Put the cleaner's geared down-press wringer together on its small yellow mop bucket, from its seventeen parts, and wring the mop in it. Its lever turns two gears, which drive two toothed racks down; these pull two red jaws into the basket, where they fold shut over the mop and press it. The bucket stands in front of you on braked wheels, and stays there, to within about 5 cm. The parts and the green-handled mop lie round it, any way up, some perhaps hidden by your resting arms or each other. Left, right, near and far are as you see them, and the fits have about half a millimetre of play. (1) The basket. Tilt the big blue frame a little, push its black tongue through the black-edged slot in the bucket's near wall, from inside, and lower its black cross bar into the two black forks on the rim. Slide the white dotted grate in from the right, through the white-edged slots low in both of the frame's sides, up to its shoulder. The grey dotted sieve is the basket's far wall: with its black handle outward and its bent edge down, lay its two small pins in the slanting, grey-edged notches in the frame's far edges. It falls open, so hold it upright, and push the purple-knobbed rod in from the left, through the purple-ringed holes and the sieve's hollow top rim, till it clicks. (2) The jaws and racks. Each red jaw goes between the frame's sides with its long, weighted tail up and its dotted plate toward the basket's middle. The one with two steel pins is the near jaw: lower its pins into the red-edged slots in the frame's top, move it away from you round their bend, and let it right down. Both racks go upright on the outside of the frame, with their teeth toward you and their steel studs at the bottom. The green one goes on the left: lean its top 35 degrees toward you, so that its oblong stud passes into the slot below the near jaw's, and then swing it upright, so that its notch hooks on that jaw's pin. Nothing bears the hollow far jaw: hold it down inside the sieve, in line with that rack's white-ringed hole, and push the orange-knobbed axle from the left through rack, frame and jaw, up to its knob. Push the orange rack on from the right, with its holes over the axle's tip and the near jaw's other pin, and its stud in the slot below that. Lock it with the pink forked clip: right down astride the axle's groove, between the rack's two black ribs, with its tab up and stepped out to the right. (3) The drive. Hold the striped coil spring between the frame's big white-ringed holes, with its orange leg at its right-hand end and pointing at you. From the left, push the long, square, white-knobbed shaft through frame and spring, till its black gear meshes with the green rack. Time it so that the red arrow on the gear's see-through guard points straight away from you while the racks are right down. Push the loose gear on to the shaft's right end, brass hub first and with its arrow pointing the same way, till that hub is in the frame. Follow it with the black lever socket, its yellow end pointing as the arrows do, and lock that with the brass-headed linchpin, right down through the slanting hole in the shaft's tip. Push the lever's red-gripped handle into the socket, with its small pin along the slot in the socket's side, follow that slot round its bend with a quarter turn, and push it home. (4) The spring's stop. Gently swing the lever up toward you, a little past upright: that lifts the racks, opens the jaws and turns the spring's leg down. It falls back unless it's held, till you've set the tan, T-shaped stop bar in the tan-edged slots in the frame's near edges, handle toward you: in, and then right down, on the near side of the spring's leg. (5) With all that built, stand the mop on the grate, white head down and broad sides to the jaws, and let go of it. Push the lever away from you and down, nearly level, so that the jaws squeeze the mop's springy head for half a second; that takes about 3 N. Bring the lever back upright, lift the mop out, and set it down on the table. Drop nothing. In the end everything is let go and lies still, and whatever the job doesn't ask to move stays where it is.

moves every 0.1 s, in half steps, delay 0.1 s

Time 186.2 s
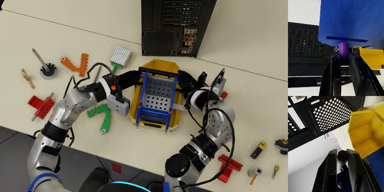C570 R522695337451538578490587452012e523686269 L497689334587515547496597477012e433695277

L506500498
L506500498
L506498498
L506498498
L506500498
L506500498
L506498498
L506498498
L506500498
L506500498
L506498498
L506498498
L506500498
R500500500500500500518 L502500499
R500500500500500500518 L500500500
R528500496500500500514 L500500500499502498518
R556500492 L500500500499502498518
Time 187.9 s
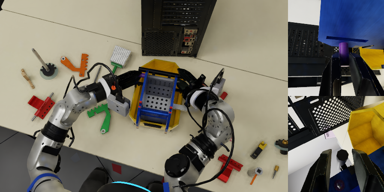C570 R523695337451538578491587452028e524686269 L497689334587515547496597477013e433695277

R568498489507500490500 L473494487499500498513
R565492488516498483500 L447488475
R551490488521496473500 L426476473492492494506
R538490487522496469500 L422466483483486490506
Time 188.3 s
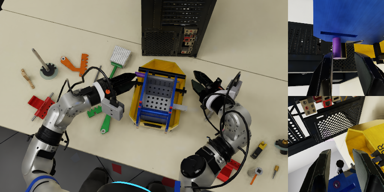C570 R534695335454538580497590456029e532685268 L492690331587517547495597475030e430695274

R521494492516498477500 L442468494485486490500
R524494491518498474500 L446470499478482490500
R530492489520496469500 L438474503472476489500
R529500485520490461500 L429474506465472487500
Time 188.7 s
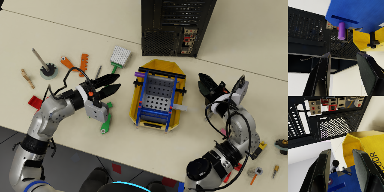C570 R538695333457536583513593466029e537686266 L482686329583519552501593464034e423694268

R520504484518486460500 L429472508465470485500
R510512483512480461500 L429476508463470486500
R505516482510478464500 L427480506463470488500
R503520480507476465500 L426484502463470486500
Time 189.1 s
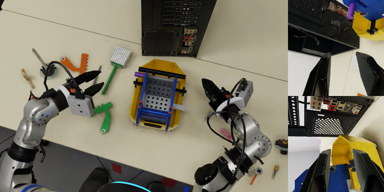C570 R541697330456538582537590478029e542687262 L470683330575526560515583446034e419691264

R498522478505474465500 L425488500463472486500
R501516473507472465500e540488472 L425494499462472484500
R502514470507472467500e541486468 L422498497464472483500
R501506466509470473500 L419504494464472483500
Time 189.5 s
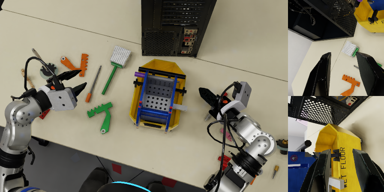C570 R541702325452547574559580487029e548685258 L458682329568534565530567433034e415688261

R494498464510466476500 L419508494463472481500
R504498457507466475500 L419514492463472479500
R512498453507468475500 L418520488463474479500
R509496452508466477500 L418526484465474479500
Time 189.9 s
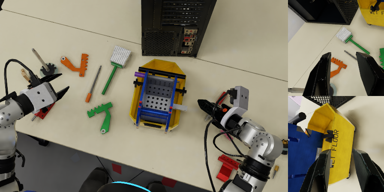C570 R540704318445553564571570504029e554682253 L446684327562542566547547425034e413687257

R510494454508466477500 L418528482466474476500
R509490473508478483500 L421534479468474476500
R508490491506492492500 L423540476470474475500
R507486504508502500500 L445530482479482483500
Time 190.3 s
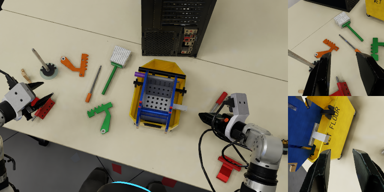C570 R540705310440559554577562518029e558678249 L433691324559547565562524426034e412687253

R512484507508504500500e509486489 L449534481481482483500
R512482507508504500500e509484489 L445544476480482481500
R509478508507504502500 L445544476481482483500
R504486507505504503500 L449546475485482483500
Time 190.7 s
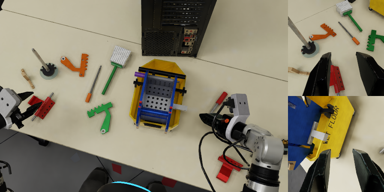C570 R541705310441560554577560519029e559677248 L424698320558549565571507430034e413688249

R506486507505504503500 L451552472485480483500
R503490503 L448560469484480482500
R502496501 L446560470485480483500
L448558471485482485500e498496484
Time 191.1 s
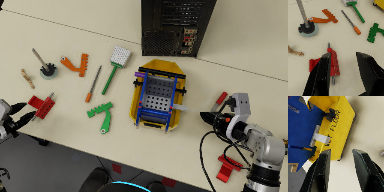C570 R541704311440558556577561519029e559677248 L417707315558548566578492438034e414691246

L455554473484484488500e496492487
L466542476488488489500
Re505490495 L475524486494490493500
Re505488495 L483522492495494495500
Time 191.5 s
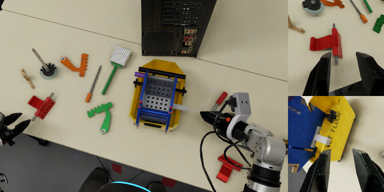C570 R542703311441557557577561519029e560676248 L411716311556548567582482445034e414691244

L490524494495494497500
L490526494495494497500
L490524494496496499500
L489522497496496501500
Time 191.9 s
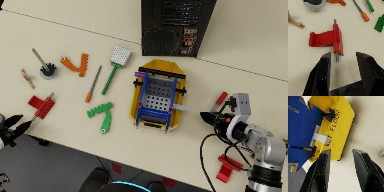C570 R542704311441558556577561519029e560675247 L411720312556547568582479447034e415692245

L488524495494496502500e494490500
L490524493494496502500e493490498
L490518494496496499500
L491508496
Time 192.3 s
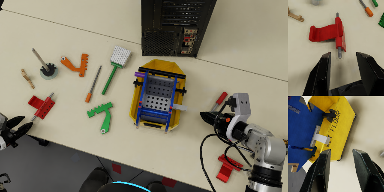C570 R541704311440557556577561519029e560675247 L411724311556548567582478448034e414692246

L488504495
L488500495
L489500497
L491498496
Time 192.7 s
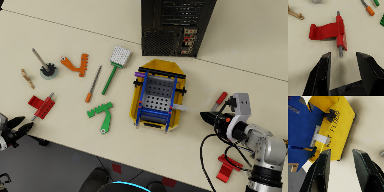C570 R542704311441557556577561519029e560675247 L411725312556548567582477448034e415692246

L490498494
L493498496
L496498499
hold
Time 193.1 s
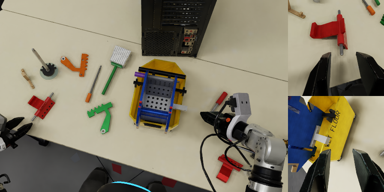C570 R542704311441557556577561519029e560675247 L410725311556549567583477449034e414692246

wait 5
L509508510
L516514520
L521520523
L513522511
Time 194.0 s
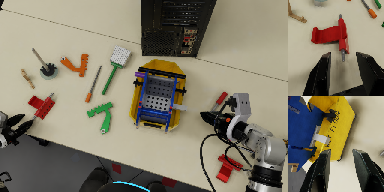C570 R542704311441557556577561519029e560675247 L411724314555547569583478449034e415692247

L510522507
L510518507
L513516509
L513518509
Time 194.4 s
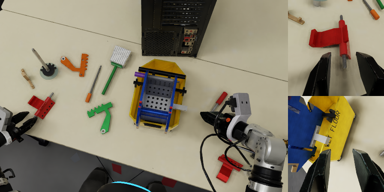C570 R542704311441557556577561519029e560675247 L413726316555548568583477449034e416693249

L510516506
L510516506500500500500
L510516507
L510512506
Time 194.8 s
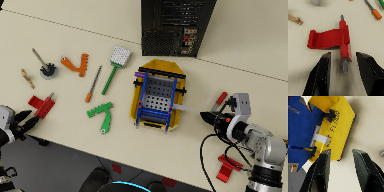C570 R542704311441557556577561519029e560675247 L414728318555547569583477450034e416694250

L507510502
L506508498
L506508498498502501467
L506508498498502501467
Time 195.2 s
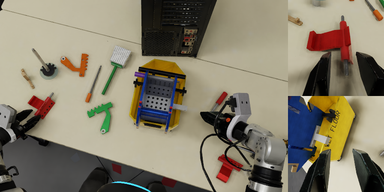C570 R542704311441557556577561519029e560675247 L415728318555547569583477450027e417694251

L506508498498502501481
L504508499498500501489
L503508497496500501489
L503506497496500501489
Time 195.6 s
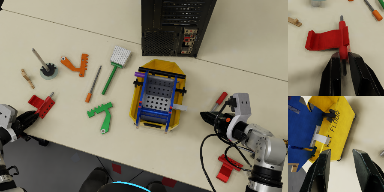C570 R542704311441557556577561519029e560675247 L415728319555547569583478449012e417695251

L501506498
L499506496
L499506496
L499506496
L499506496
L499504496
L499504498
hold
hold
L499504496
L499504498
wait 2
L499504496
R487478499510492491492 L499476496
R475456501520486482492 L499446498
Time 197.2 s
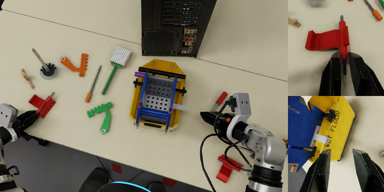C570 R542704311441558556577560519028e560675247 L416728319555548569583478449012e416694250

R463436500528480475495 L516432498510508506490
R458434499528480475500 L533422505526516509490
R458434499528480475500 L550426509540526516490
R458434499530478475500 L554442506542528517490
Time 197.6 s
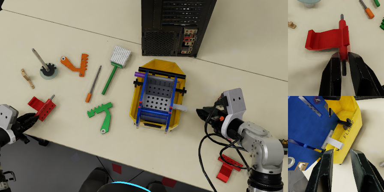C570 R536694311443558559582544536022e561673246 L418723315555552566582482445012e415693245

R460436497530478475500 L555450503543530521490
R460440497530480475500 L552454502542530523490
R458444497528480475500 L552456500542532523490
R457448496528480475500e501470502 L553458497542532523490
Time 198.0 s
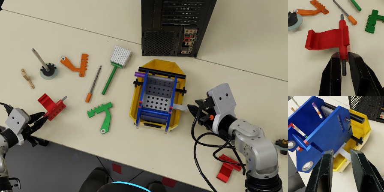C570 R529682312444555562582523553022e561669247 L427719314560546565572503431012e416694241

R457454494528480475500e502472501 L551460496541532521490
R452464491526478476500 L552460493540532522490
R445470489527478478500 L550458494539532520490
R445472489529478477500 L550458492539532520490
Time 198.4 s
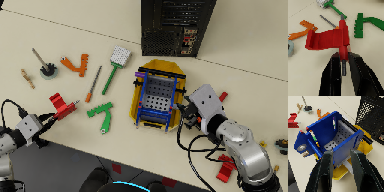C570 R521673310444552564575500566022e561665248 L435716312566543562557525422012e417696239

R442478487529478477500 L550458492539532520490
R442482487531478477500 L549458490538534518490
R442494487531480477500 L549458490538534518490
R440498488531480477500 L549458488540534516490
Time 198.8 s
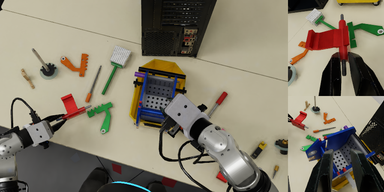C570 R510669307441549564563478575022e560664251 L443712310571541557538545419012e418696239

R438508486531480477500 L549458488540534516490
R438516488531480477500 L549458488540534516490
R437530489531480477500 L546458487539534514490
R437536489533482476500 L546460485539534514490
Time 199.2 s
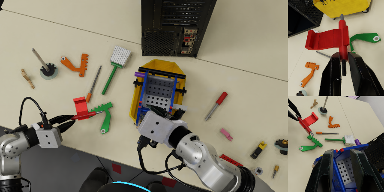C570 R498671303438546564547457577022e558665255 L451708308577538550518563424012e418697241

R459526495523490485500 L533468491529526508490
R460528497523490485500 L530470489527524507490
R458532499523490485500 L528468490527524507490
R458532497521490486500 L526470490527522507490
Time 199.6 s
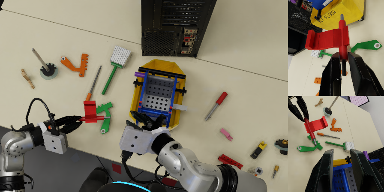C570 R489677301437544564534442574022e554667259 L456705307582537544504573432012e419698243

R465526508518494489500 L526470490527522507490
R469522515514496492500 L526472490524522506490
R473520516511498495500 L524472491524520504490
R480516516510500497500 L521474492521518502490
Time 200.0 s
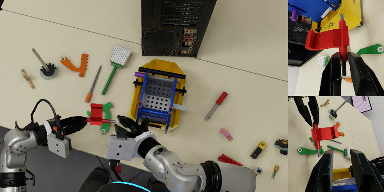C570 R482682300436543563525434571022e550670263 L460703305585536539493580441012e419698245

R485508515508500498500 L515478494517514501490
R491502513506502498500e493494506 L515478494517514501490
R496496509 L515478496517514501490
R497500505 L517476495520516503490
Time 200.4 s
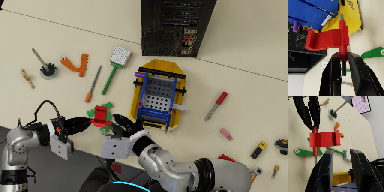C570 R480683302436543564523431568022e548670264 L463702304587536535487584447012e419698247

R499500504 L517476493520516503490
R500498506 L517476493519514501490
R499498504 L513478494515512500490
R499498504 L507480496512508499490
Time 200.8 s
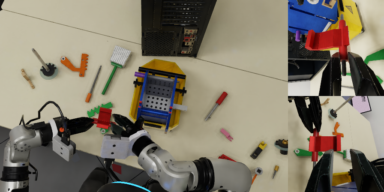C570 R480684302437543564523431569022e548669265 L465700304588536532481587454012e419698249

R499498504 L505482496510506497490
L504482499508504498490
L504482499508504498490
L504482499508504498490
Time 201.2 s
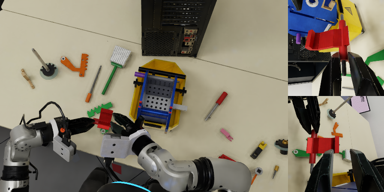C570 R480683302437542565524431568022e548669265 L466700303588536531480587456012e419698249

L502484499505504496490
L502486499
L500492500
hold
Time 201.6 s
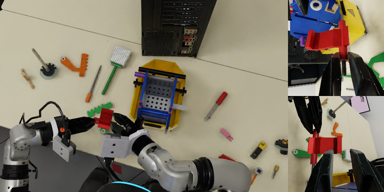C570 R479683303437542565524431568022e548669265 L466698303589534530480589458012e419698250

hold
hold
hold
R490508509
R480514518498504501500
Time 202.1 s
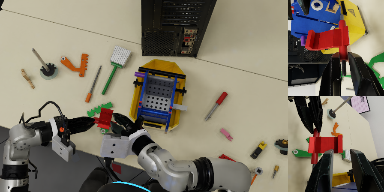C570 R479684303437542565524431568022e547670265 L466698303589534530480589458012e419698250

R479516522498506499500
R490512522499506498500
R495508520
R492506515
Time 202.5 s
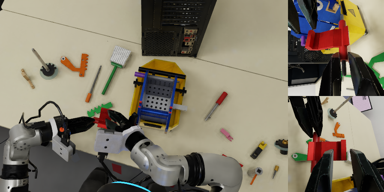C570 R476687306438544565525432569022e544671267 L466698303589534530480589458012e419698250

R487504512
R489504512
R493500510
R493500510
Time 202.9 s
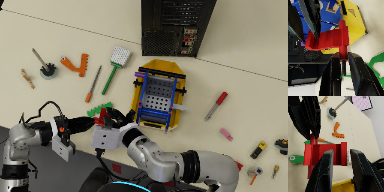C570 R474688308439544566525432569022e542672268 L466698303589534530480589458012e419698250

R490500509
R491500507
R497498503
R498496501
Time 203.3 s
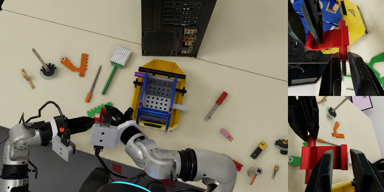C570 R473689309439544566526432569022e541672269 L466698303589534530480589458012e419698250

R498494501502500499478
R498494501502500499478
R500496500500500500491
R500498500500500500493
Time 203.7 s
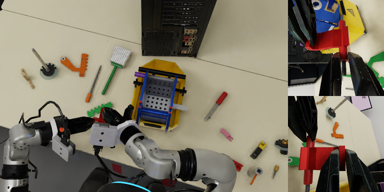C570 R473689310439543566525432568008e541672269 L466698303589535530480588458012e419698250

R500498500500500500493
R500498500500500500493
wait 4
L502500499502500499514
L502500499502500499513
L500502500500500500510
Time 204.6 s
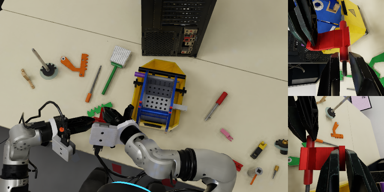C570 R473689310439544566525432568008e541672269 L466697303590533530481589459018e419698250

L496506499
L498506499
L498504501
L498504501
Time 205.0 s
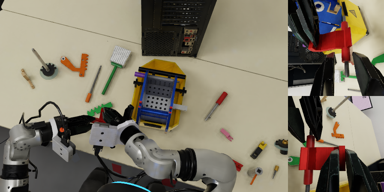C570 R473689309439544566525432569008e541672269 L466697303590533530481589459024e419698250

L484498496
L475494493
L473488491
L484488494
